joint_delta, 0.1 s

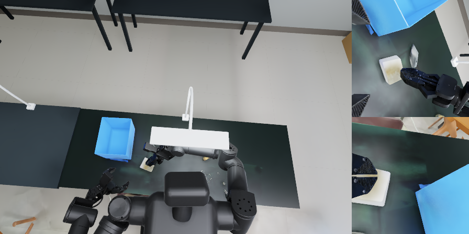R joints -61 -9 88 -91 -71 54 5, 252 213 89, -22 56 -80, 95 -7 -32, 5. L joints 90 25 48 -144 26 11 -35, 158 333 190, 56 -41 -72, -58 -81 0, 108. Camera 51 36 1382, 38 1 -92, 7 -100 2

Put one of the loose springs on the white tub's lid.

R514542517559527473522495
